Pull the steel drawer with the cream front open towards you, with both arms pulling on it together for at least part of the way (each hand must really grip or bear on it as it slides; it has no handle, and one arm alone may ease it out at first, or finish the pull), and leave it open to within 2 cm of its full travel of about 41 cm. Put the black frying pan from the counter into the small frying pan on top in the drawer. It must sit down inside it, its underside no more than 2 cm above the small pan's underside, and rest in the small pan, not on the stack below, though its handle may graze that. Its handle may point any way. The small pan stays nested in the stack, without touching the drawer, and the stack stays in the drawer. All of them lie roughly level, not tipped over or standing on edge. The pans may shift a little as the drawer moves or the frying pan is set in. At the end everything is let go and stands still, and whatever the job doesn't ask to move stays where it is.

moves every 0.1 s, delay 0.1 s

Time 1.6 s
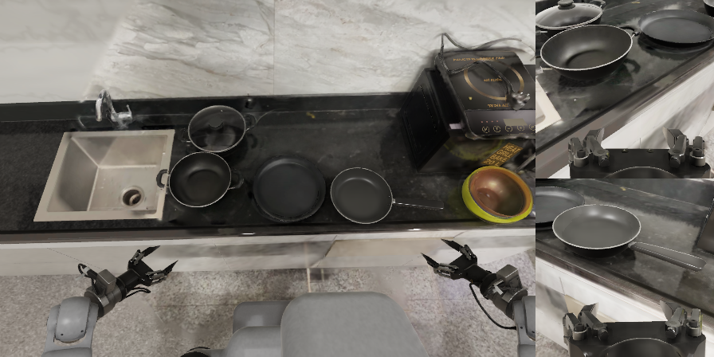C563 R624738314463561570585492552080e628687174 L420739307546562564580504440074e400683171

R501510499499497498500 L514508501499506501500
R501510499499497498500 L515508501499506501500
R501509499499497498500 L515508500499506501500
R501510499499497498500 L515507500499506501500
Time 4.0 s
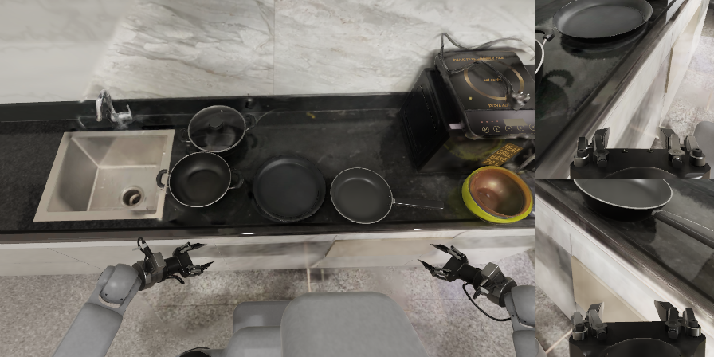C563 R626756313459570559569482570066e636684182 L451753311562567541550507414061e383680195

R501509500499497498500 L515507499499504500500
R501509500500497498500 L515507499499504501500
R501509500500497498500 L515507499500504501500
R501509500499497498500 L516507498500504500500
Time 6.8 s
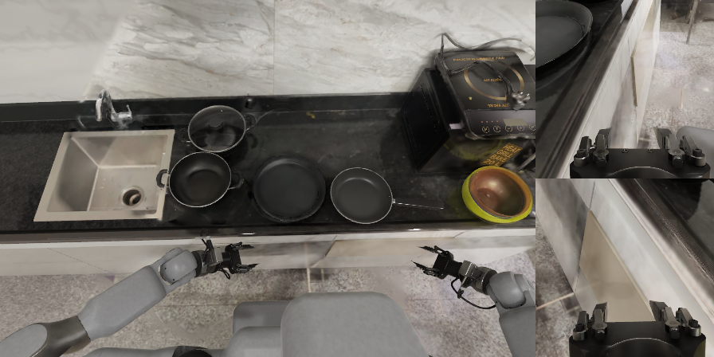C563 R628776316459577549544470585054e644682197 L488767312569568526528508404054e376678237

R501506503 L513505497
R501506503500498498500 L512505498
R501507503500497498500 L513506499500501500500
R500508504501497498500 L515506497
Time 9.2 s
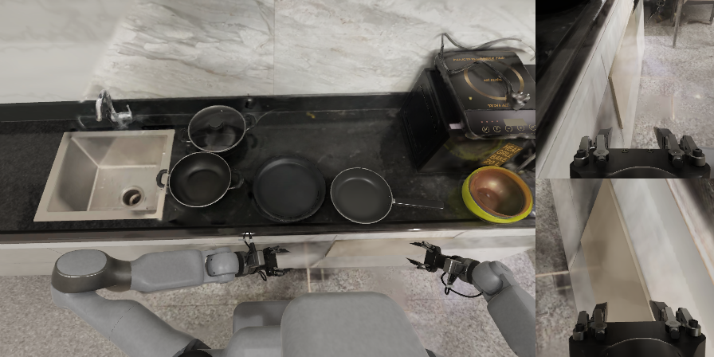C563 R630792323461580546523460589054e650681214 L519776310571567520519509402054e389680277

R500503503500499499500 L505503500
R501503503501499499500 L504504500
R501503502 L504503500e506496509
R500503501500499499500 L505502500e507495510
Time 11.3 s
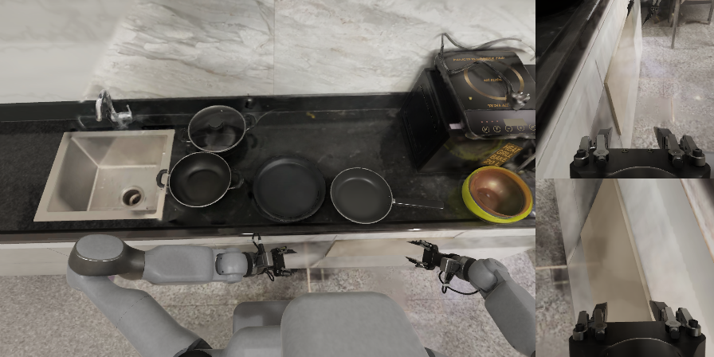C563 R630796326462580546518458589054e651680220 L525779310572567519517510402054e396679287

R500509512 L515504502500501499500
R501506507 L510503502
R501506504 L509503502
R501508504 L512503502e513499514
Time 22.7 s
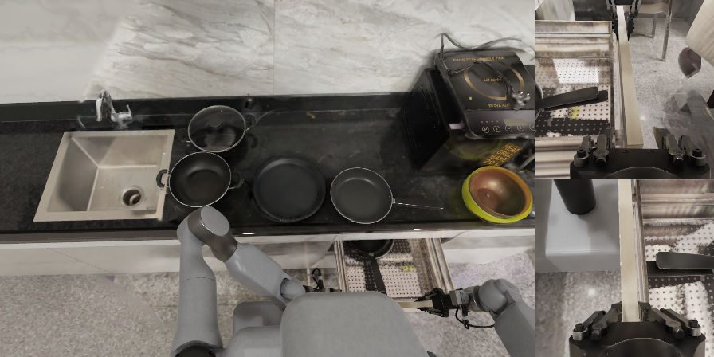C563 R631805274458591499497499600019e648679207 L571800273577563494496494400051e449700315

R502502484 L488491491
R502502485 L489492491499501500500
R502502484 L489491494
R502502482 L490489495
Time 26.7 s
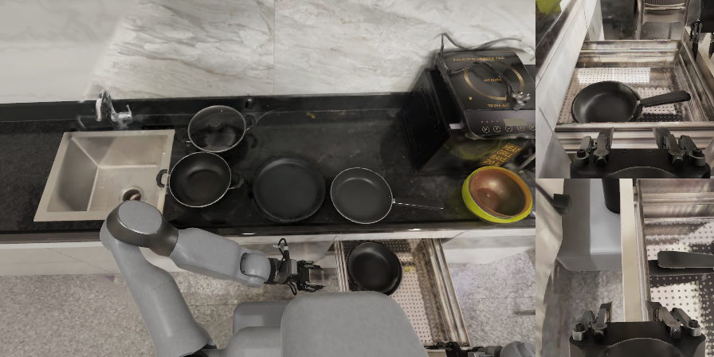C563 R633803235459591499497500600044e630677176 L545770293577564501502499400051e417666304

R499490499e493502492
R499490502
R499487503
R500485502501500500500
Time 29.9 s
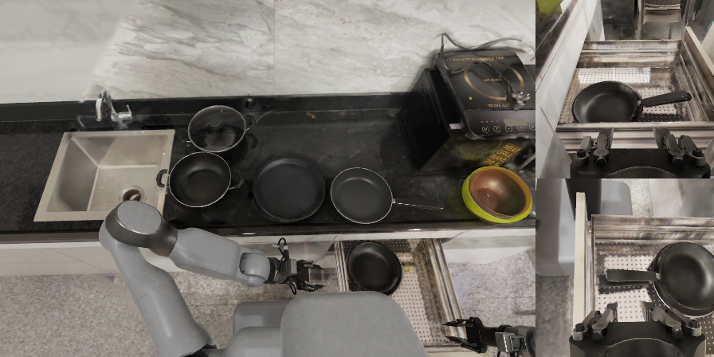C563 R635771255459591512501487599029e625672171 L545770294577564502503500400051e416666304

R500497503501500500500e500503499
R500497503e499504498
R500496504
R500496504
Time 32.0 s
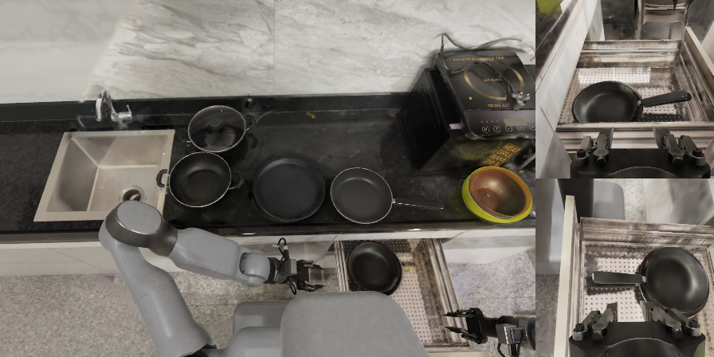C563 R633766263460590516497482598029e627673172 L545770294577564502503500400051e416666304

R494493514503496498500
R494493515503496498500
R494494515503497499500
R494494514503497499500
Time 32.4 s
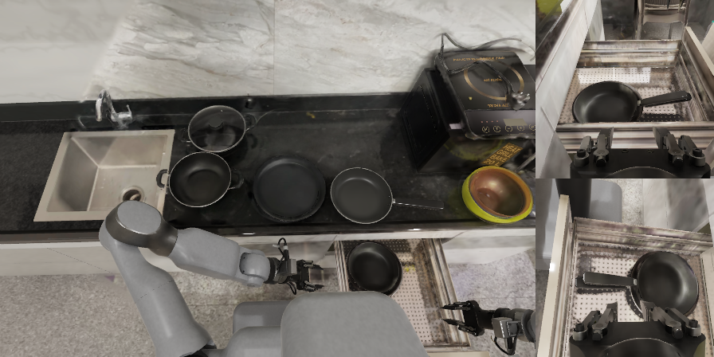C563 R631763268461591517492478597029e628674174 L545770294577564502503500400051e416666304

R496496509502498499500
R496495510503498499500
R496494512503497499500
R494493514503496498500
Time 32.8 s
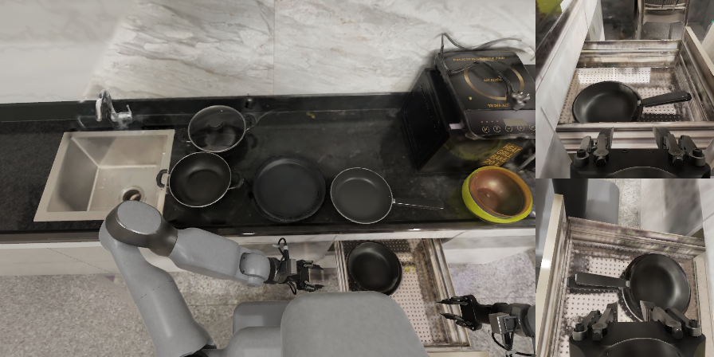C563 R630761272462590519489475596029e629675175 L545770294577564502503500400051e416666304

R494493514503496498500
R494494514503497499500
R495494515503497499500
R495493514503497498500
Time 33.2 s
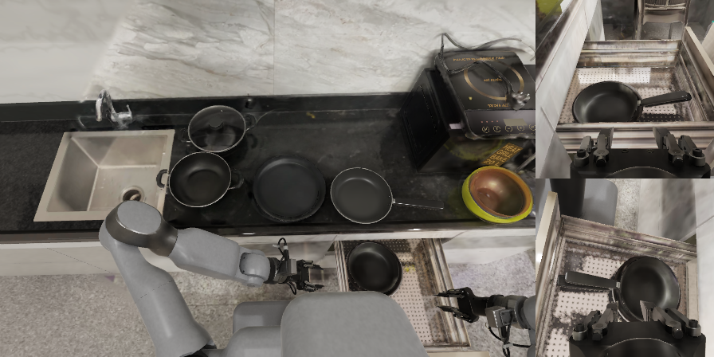C563 R628759277463591520484473595029e631676177 L545770294577564502503500400051e416666304

R494493514503497498500
R494493514503497499500
R494493514503496499500
R494493514504496498500
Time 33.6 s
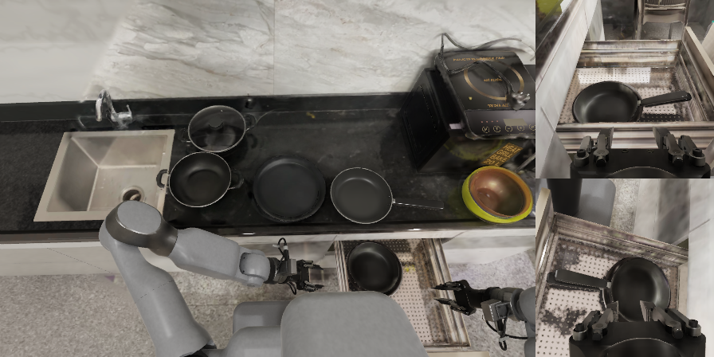C563 R626757282464591522480470593029e633677179 L545770294577564502503500400051e416666304

R494493514504497498500
R494493514503497499500
R494493514503497499500e506498508
R494493514503497499500
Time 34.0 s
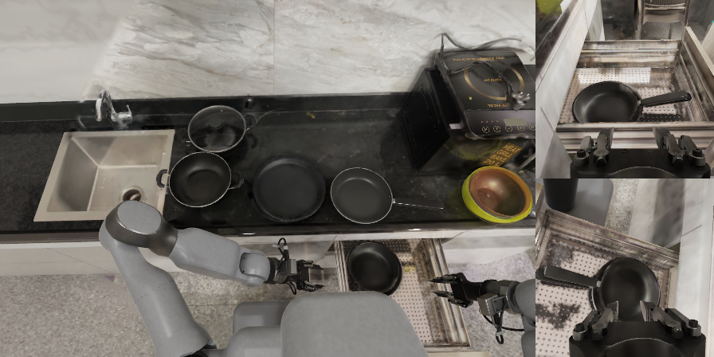C563 R624754288464590524475466591029e635677181 L545770294577564502503500400051e416666304

R495494512502497498500
R497497508502498499500
R496496508502497499500
R496495511502497499500
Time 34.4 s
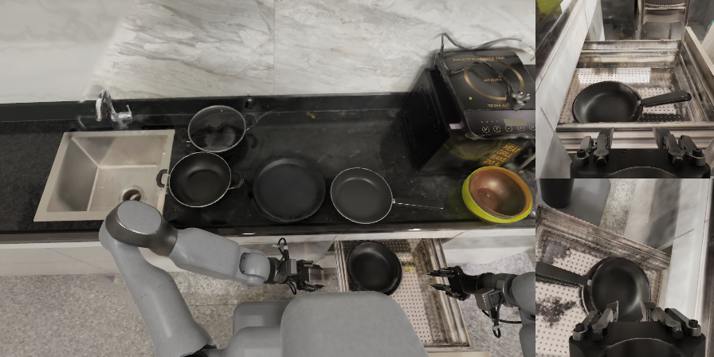C563 R622752291465590525472464589029e637677184 L545770294577564502503500400051e416666304

R495493514503497498500
R495493514503497498500
R494493514503497499500
R494493514503497499500
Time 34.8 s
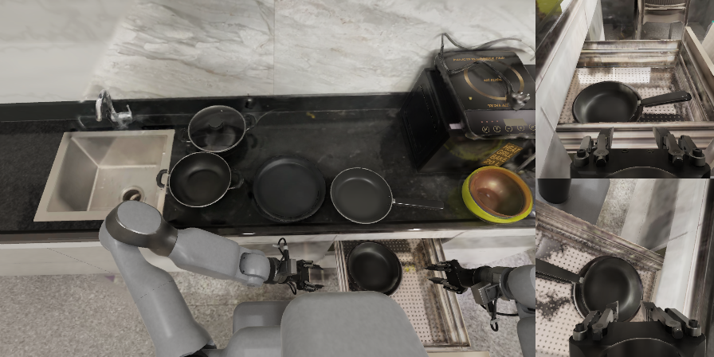C563 R620750297465590527467462586029e639678187 L545770294577564502503500400051e416666304

R495493513503497498500
R495493514504496498500
R494493514504496499500
R494493514503497499500
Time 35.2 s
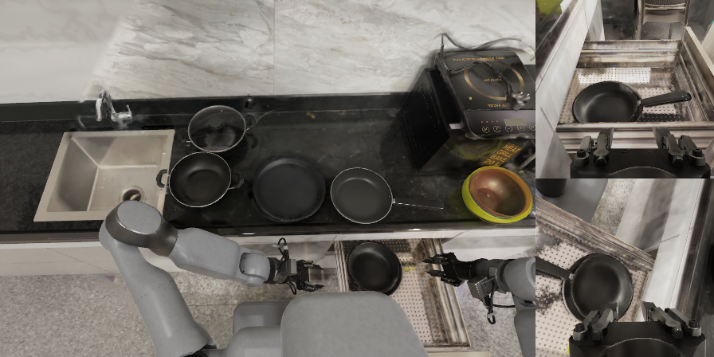C563 R618748301466590528463459583029e641678190 L545770294577564502503500400051e416666304

R495493514503497498500
R495493514503497498500
R495493513503497499500
R495493513503497499500
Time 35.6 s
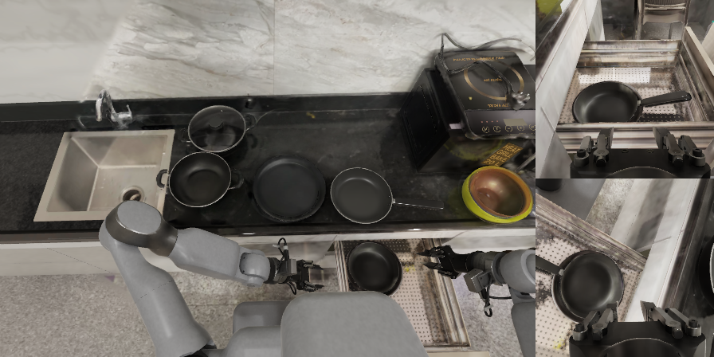C563 R616745307466589530458457580029e643679194 L545770294577564502503500400051e416666304

R495493514503497498500
R495492515503497498500
R497495509502498499500
R498495509503498499500
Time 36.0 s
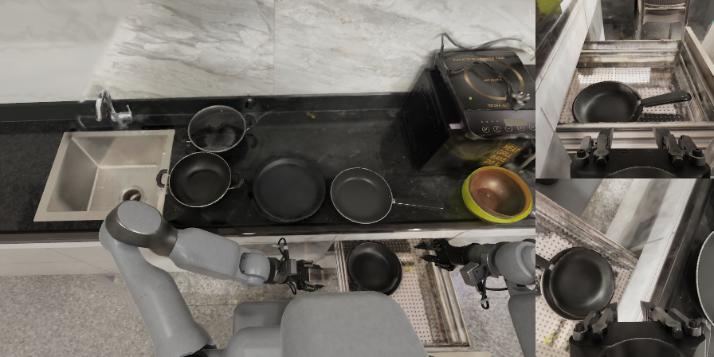C563 R614743311467589531454456577029e645680198 L545770294577564502503500400051e416666304

R497494511503498499500
R495493514503497499500
R496493514503497499500
R496492514503497498500
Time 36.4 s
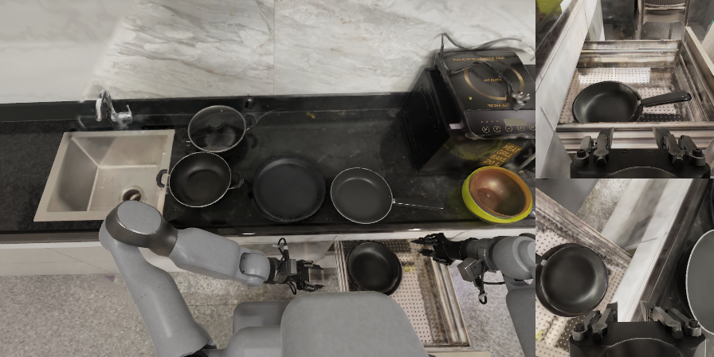C563 R612741316466588533451453573029e646680201 L545770294577564502503500400051e416666304

R496492514503497498500
R496492514503497499500
R496493514503497499500
R496494514504497498500
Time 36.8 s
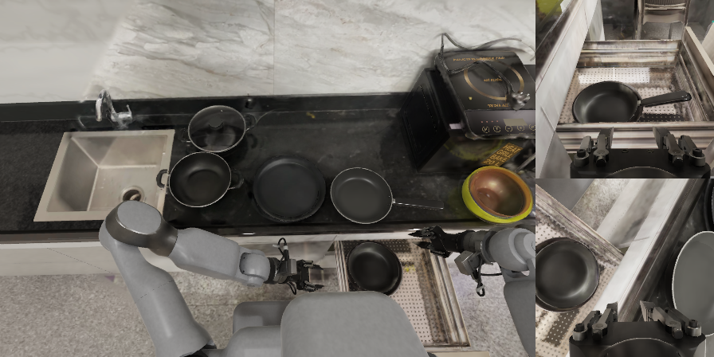C563 R610738321467588535446452570029e648680206 L545770294577564502503500400051e416666304

R495495514504497498500
R494496514503497499500
R493496514503496499500
R495497514503496498500
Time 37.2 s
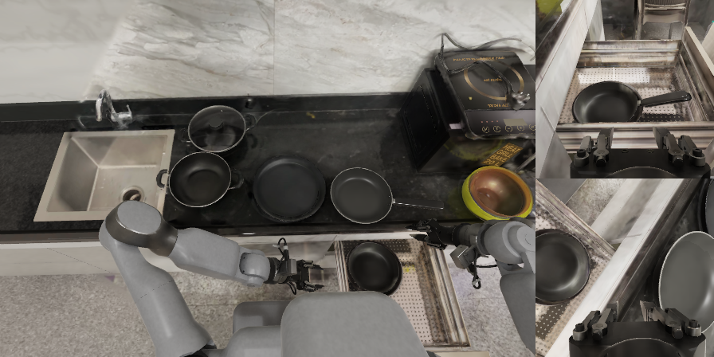C563 R608737326467587537443450565029e649680210 L545770294577564502503500400051e416666304

R495497514503497498500
R495497514503497499500
R495497514503497499500
R498498508
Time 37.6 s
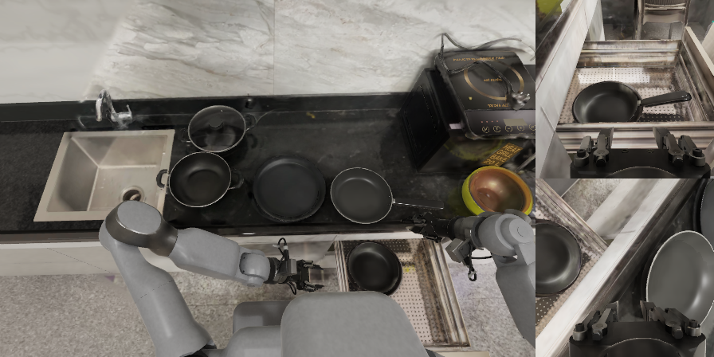C563 R606736332467586539438449560029e650680215 L545770294577564502503500400051e416666304

R497500507502498499500
R497502509502498499500
R495503509502498499500
R497503508502498499500
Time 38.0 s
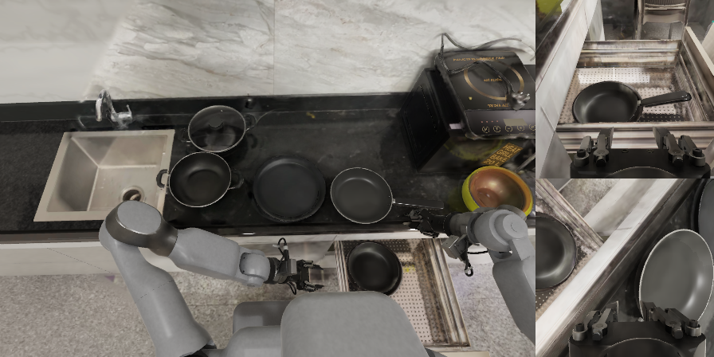C563 R604736335467585540436448557029e651680218 L545770294577564502503500400051e416666304

R497503507
R497503507502498499500
R498503506
R497503504
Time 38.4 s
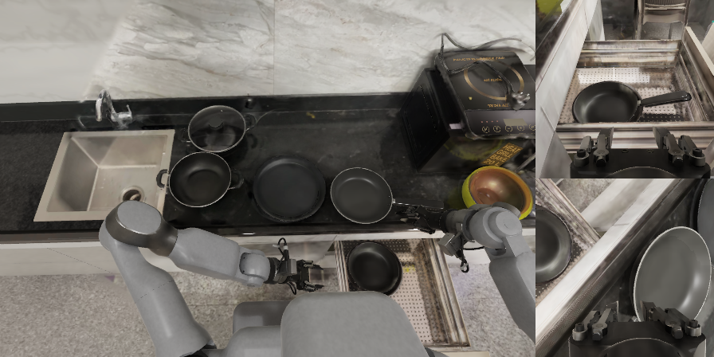C563 R603737338467585542434448554029e651680220 L545770294577564502503500400051e416666304

R497502504501499500500
R498502505501498499500
R499503504
R498503504501499500500
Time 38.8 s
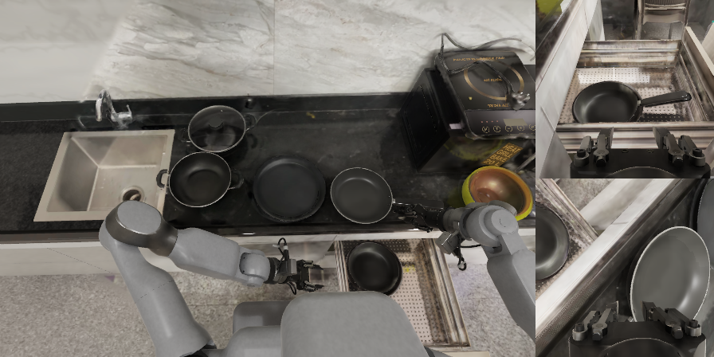C563 R602737340467585542432448552029e652680221 L545770294577564502503500400051e416666304

R499503504
R499503503501499499500
R499502504
R498502504501498499500
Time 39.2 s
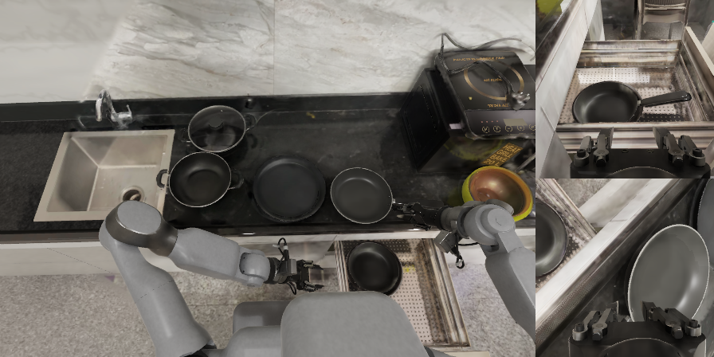C563 R602738342467584543432447551029e652679223 L545770294577564502503500400051e416666304

R497502504
R498503504
R499502503
R500502501
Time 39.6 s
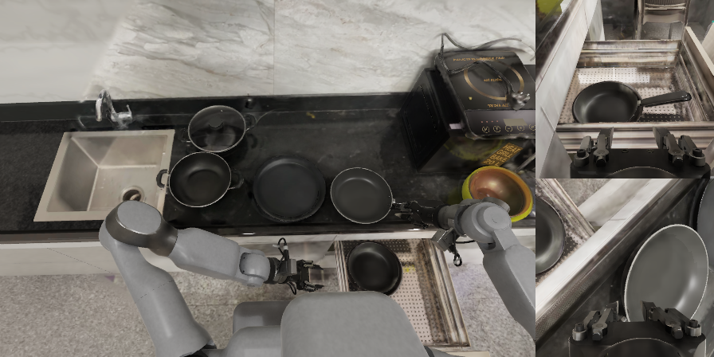C563 R600739343467584543431447549029e652679224 L545770294577564502503500400051e416666304

hold
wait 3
R499506502
R498511504
R497514505
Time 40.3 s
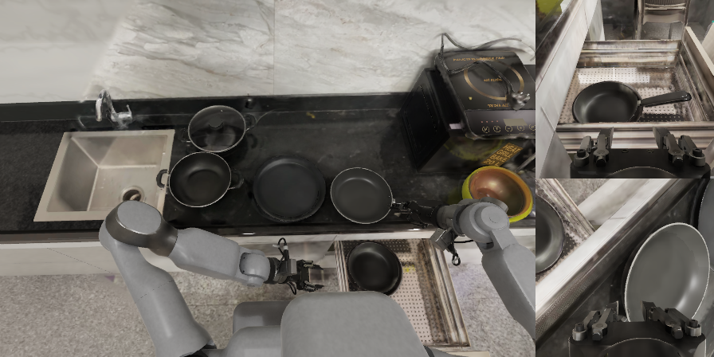C563 R600741344467584543431447549029e652679225 L545770294577564502503500400051e416666304

R498509503
R498509503
R497510506
R495513506
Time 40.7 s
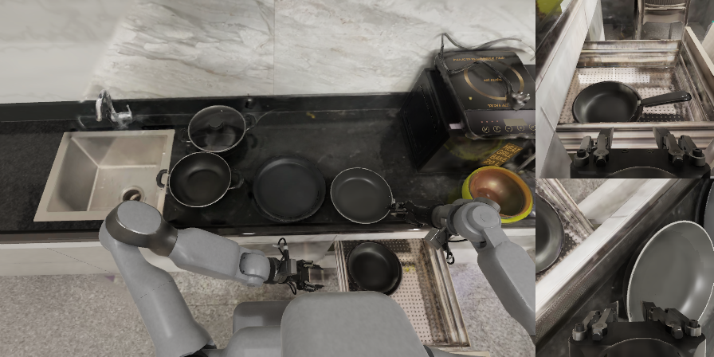C563 R599745346467584543431447549029e652679227 L545770294577564502503500400051e416666304

R497508503
R498509503
R497510506
R496511504
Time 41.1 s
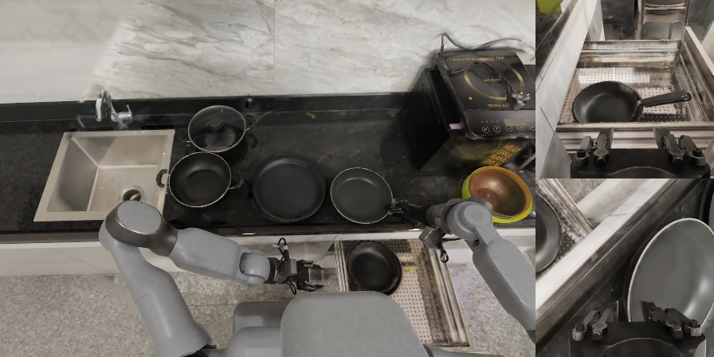C563 R597749348467584543431447549029e652679230 L545770294577564502503500400051e416666304

R498505502500499500471
R500502501500500500471
R501500501500500500482
R500500500500500500493
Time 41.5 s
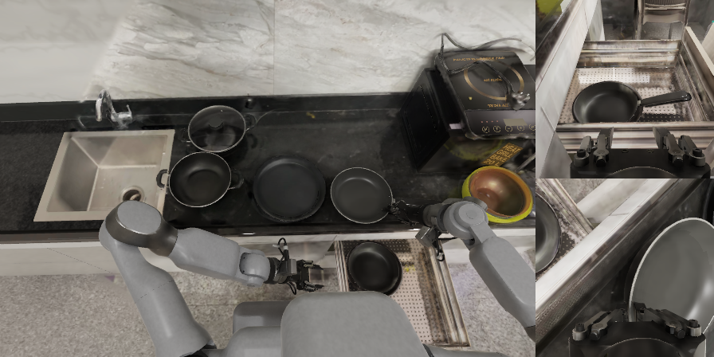C563 R597750349467584543431447549007e652678231 L545770294577564502503500400051e416666304

R500500500500500500493
R500500500500500500493
R500494500
R500488500
R500488501
R499485502
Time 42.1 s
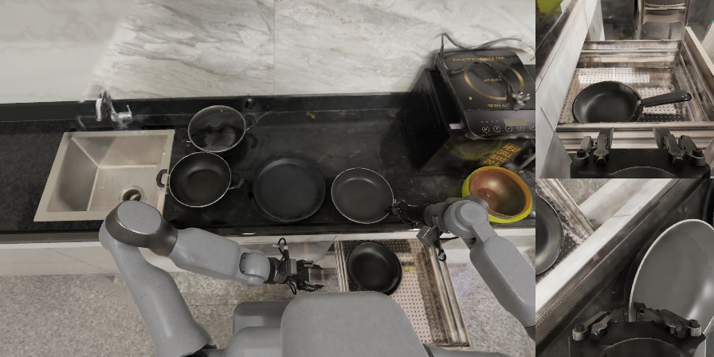C563 R597749348467585542430448549007e652679231 L545770294577564502503500400051e416666304

R500483501
R500479502
R499478502
R499482502
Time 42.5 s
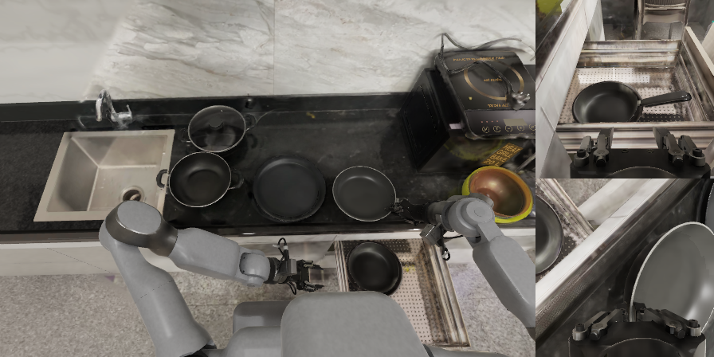C563 R598744347467585541430449550007e652679230 L545770294577564502503500400051e416666304

R500484499
R502484495
R502481494
R502481495
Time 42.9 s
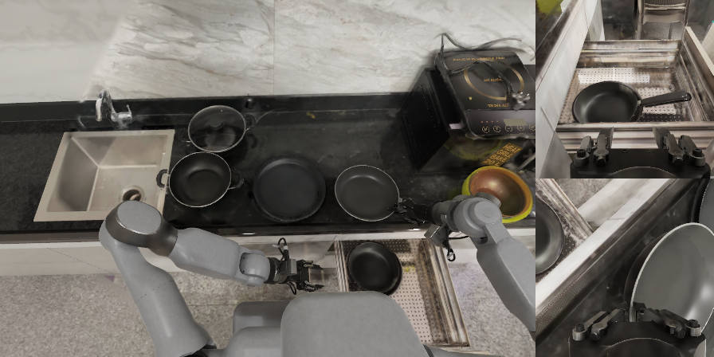C563 R599740345467585541430449550007e652679228 L545770294577564502503500400051e416666304

R502481495
R503482494
R501485497
R500490500
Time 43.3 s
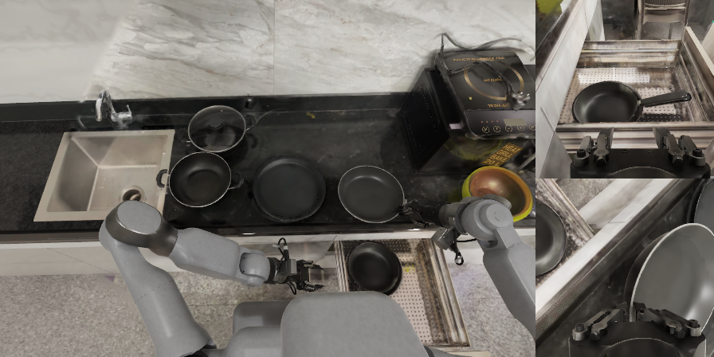C563 R600735342467585542430448550007e652679225 L545770294577564502503500400051e416666304

R499493502
R499494502
R499494502
R499494502
R499494502
R499496502
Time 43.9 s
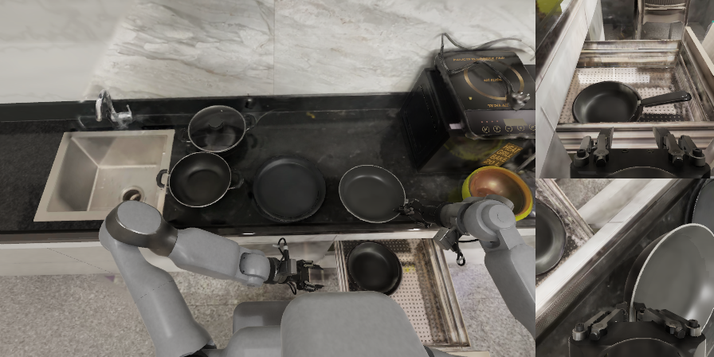C563 R600734342467584542430448549007e652680225 L545770294577564502503500400051e416666304

R499497501
R499498500
hold
hold
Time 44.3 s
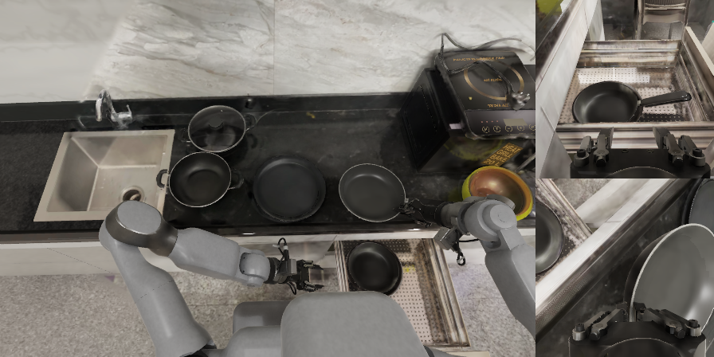C563 R600733342467584543430447549007e652680224 L545770294577564502503500400051e416666304

hold
R502500495
R505500489500502500494
R505500489
R503499489499502500494
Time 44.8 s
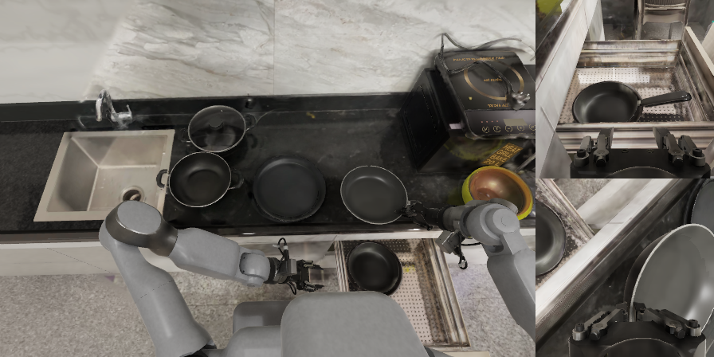C563 R601733339467584543431447550007e651680220 L545770294577564502503500400051e416666304

R504499488499502500494
R505499487500502499494
R505500486500502499494
R504500486499502500494
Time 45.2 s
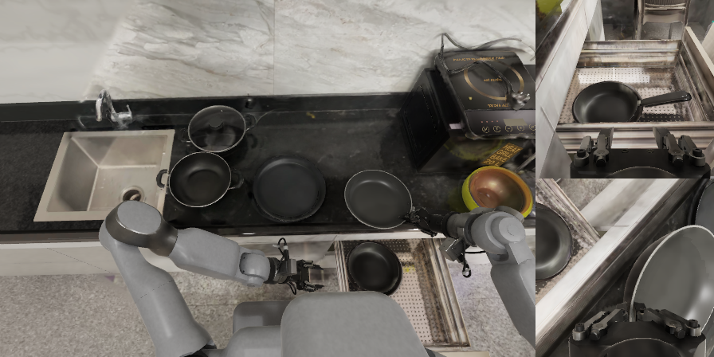C563 R603733334469584544433448552007e650681215 L545770294577564502503500400051e416666304

R503500492
R504499492500502500494
R505499489
R506500486499502499494
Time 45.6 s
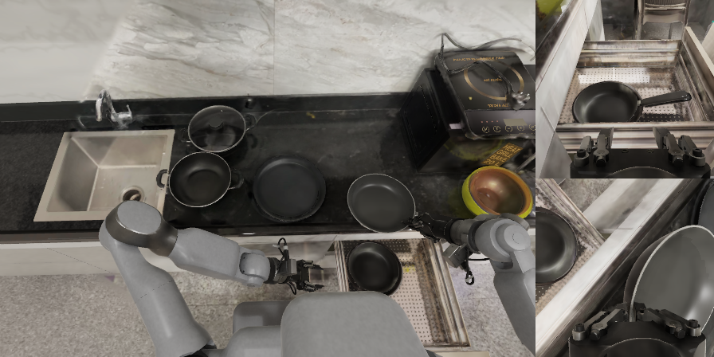C563 R605733330470585544434448555007e649681210 L545770294577564502503500400051e416666304

R504500486499502499494
R504500486499503500494
R505500486
R506499486499502500494
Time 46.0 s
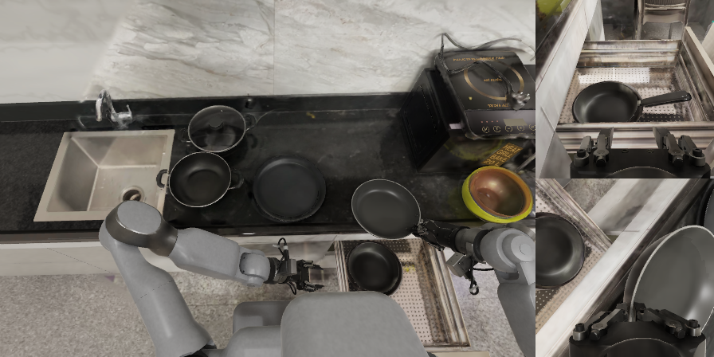C563 R607733324472585544436449558007e647682204 L545770294577564502503500400051e416666304

R505500489
R504500489500502499494
R504500487500503499494
R505500486499503500494
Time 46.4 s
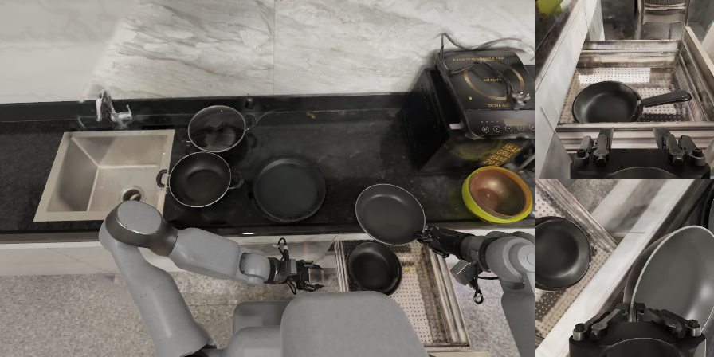C563 R609732319474586544437450560007e645683199 L545770294577564502503500400051e416666304

R505500486
R506500486499502500494
R506500486499503499494
R505500486e492493484
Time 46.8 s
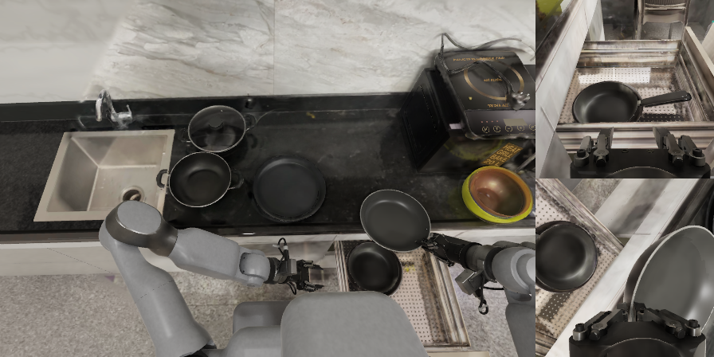C563 R612732314475586544440451563007e642683193 L545770294577564502503500400051e416666304

R505501486499502500494e491492484
R503502490
R503501490499502500494
R504501487
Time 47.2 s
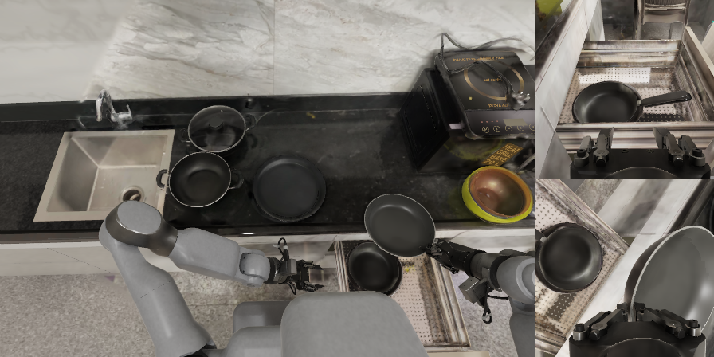C563 R613732310476586545441451564007e639682188 L545770294577564502503500400051e416666304

R506501485499502499494
R506501485499503500494
R505501486499503500494e490491485
R506501485e490490486
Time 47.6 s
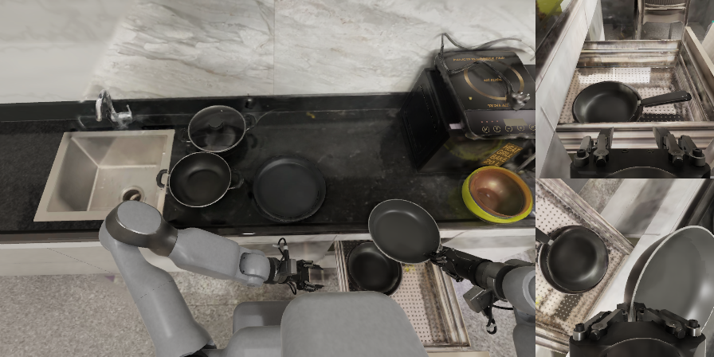C563 R616732304478587545444451567007e635681181 L545770294577564502503500400051e416666304

R505501485498502499494
R505501486498503500494
R503501490
R504502489
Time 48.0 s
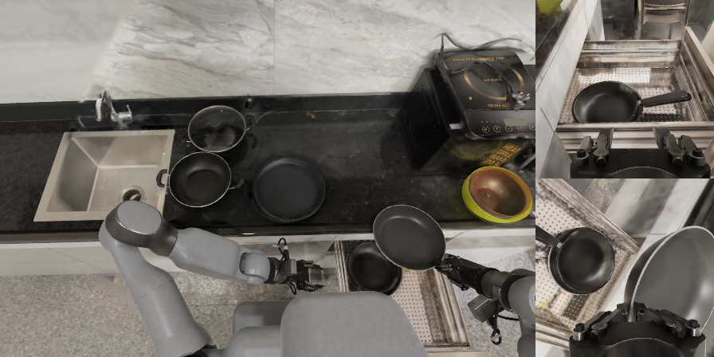C563 R618731299480587544445452569007e631679176 L545770294577564502503500400051e416666304

R505503487499502500494
R506504485498503500494
R504504485498503500494
R504503485
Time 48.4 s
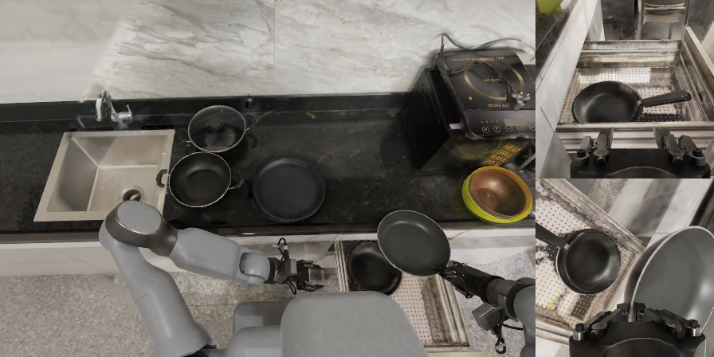C563 R620732294481588544447453571007e627679172 L545770294577564502503500400051e416666304

R505503485499502500494
R506503486499503500494
R505503486
R502502490
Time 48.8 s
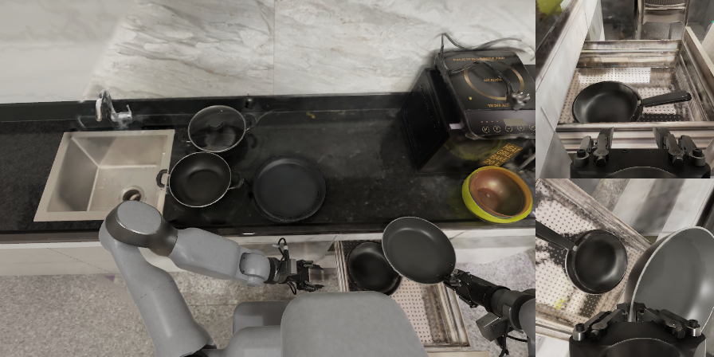C563 R622732288483588544449454573007e622679167 L545770294577564502503500400051e416666304

R502506492499502500494e493496494
R502510491e491497493
R502513488498502500494
R502513488498502500494
